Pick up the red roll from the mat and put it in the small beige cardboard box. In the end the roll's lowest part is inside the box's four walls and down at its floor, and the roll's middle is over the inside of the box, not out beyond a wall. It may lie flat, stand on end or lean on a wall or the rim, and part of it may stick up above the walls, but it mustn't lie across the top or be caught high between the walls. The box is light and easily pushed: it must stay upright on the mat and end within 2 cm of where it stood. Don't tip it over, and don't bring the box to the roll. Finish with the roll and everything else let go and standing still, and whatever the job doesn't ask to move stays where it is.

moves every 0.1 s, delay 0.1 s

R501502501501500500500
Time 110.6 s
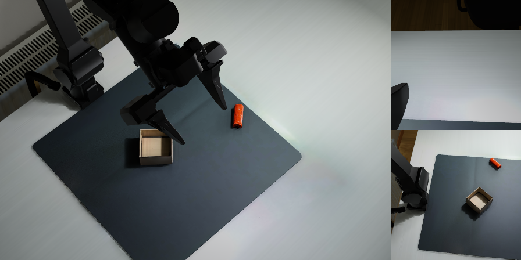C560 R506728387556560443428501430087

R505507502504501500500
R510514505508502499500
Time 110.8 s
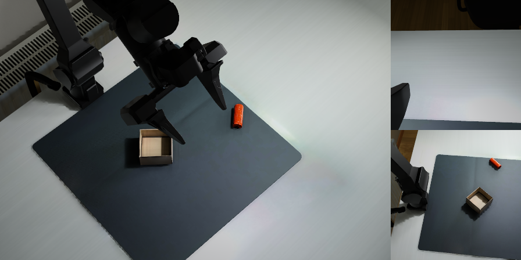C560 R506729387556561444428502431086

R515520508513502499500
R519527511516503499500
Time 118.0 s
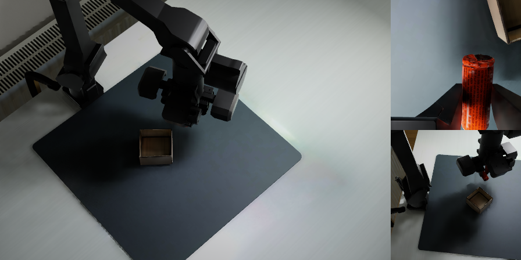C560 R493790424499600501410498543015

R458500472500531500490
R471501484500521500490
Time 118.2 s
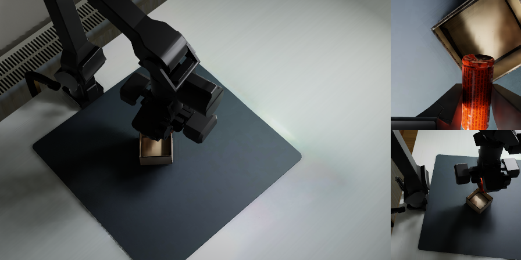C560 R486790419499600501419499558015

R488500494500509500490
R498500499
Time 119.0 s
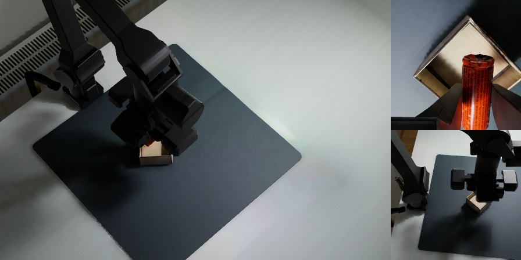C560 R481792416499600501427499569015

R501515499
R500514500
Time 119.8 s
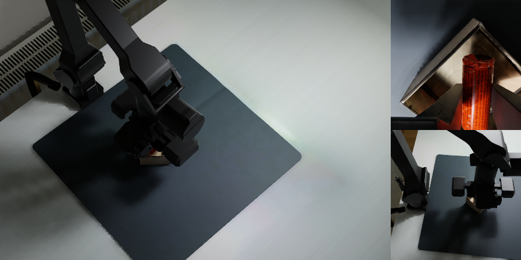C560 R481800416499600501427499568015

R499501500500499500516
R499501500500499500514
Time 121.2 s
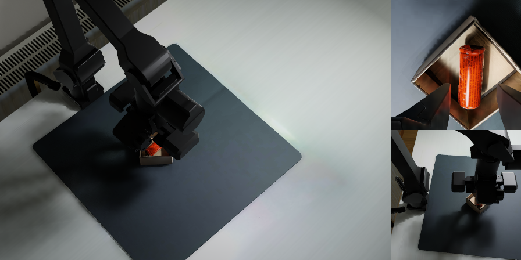C560 R481792416499600501426499567031

R500486500
R500486500500501500529
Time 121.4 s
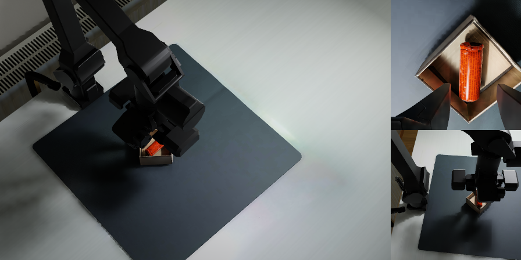C560 R481790416499600501426499567031

R500485500500501500529
R500486500500500500515
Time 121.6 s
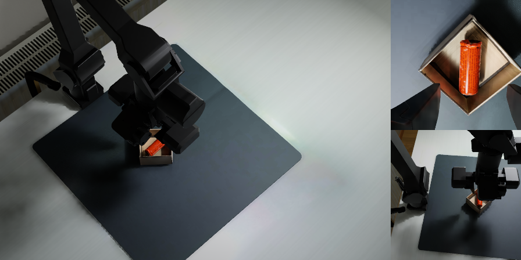C560 R481787416499600501426499568063

R500492500
R500497500
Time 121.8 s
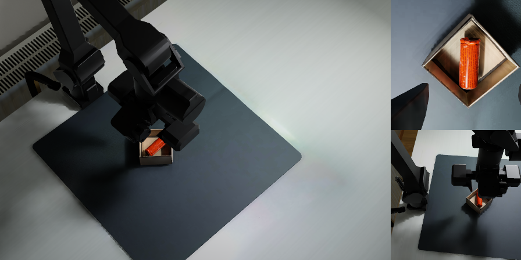C560 R481785416499600501426499568060

hold
hold
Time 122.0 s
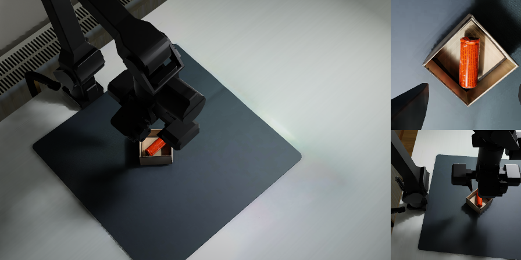C560 R481784416499600501426499568060

hold
hold
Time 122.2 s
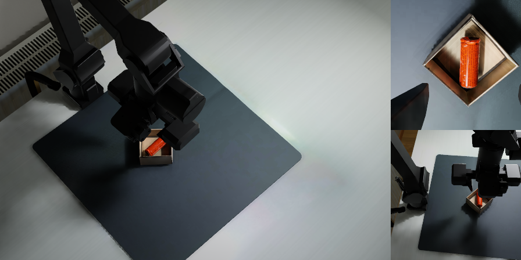C560 R481784416499600501426499568060

hold
hold
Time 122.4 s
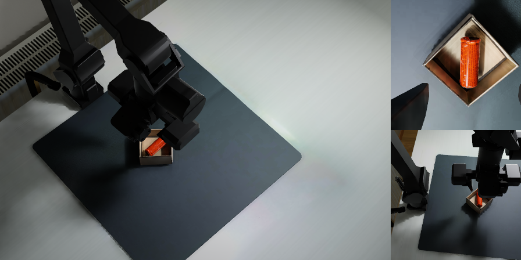C560 R481784416499600501426499568060

hold
hold
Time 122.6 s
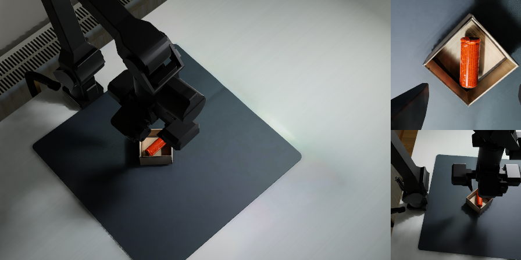C560 R481784416499600501426499568060

hold
hold
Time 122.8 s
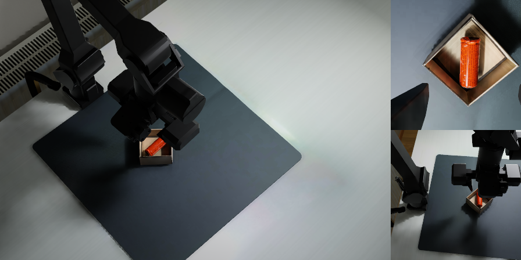C560 R481784416499600501426499568060

hold
hold
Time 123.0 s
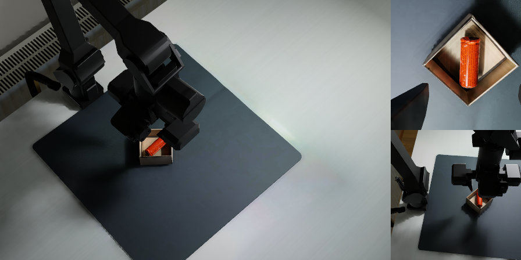C560 R481784416499600501426499568060

done
